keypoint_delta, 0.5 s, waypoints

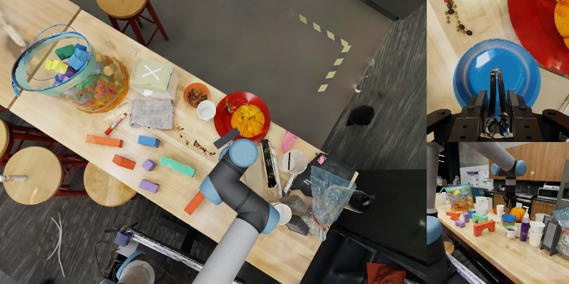R 80 910 47, 0 100 1, 82 0 57, 17. Camera 1078, 0 99 11, 100 0 0

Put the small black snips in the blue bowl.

R500607501513499510485499491
